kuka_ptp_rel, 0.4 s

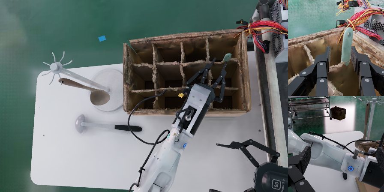R joints 62 -35 -17 74 -43 -86 10, 352 -44 465, 15 98 -13, 99 -15 -2, 95. L joints -48 84 38 -77 27 -13 50, 640 -74 291, 88 -44 -16, -45 -89 1, 32. Camera 431 -19 983, 15 25 -96, 5 -97 -25

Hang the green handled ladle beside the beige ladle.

L: PTP_REL {A1 -0.93, A2 0.00, A3 6.26, A4 0.14, A5 17.25, A6 -4.73, A7 -19.78}
L: GRIP(32.7)
